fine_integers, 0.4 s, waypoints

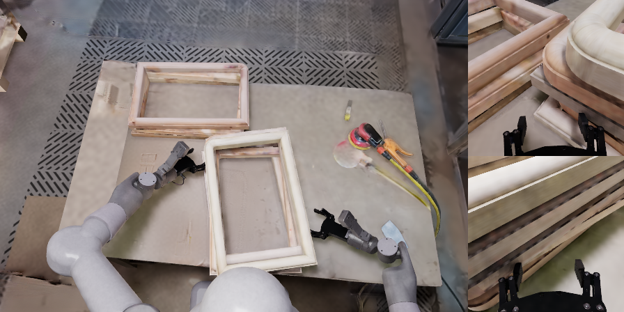R 378 -239 90, 43 81 -38, 88 -47 0, 70. L 604 198 88, 66 -58 -48, -66 -75 -1, 70. Camera 64 34 1314, 41 2 -91, 5 -100 0
37816,-23923,9026,-19066,-11463,-12719,7049,60399,19785,8843,22740,-8605,13571,7044

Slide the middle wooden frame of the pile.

36305,-22398,9048,-19008,-11568,-12677,7060,61526,18741,9160,22565,-8648,13585,7060
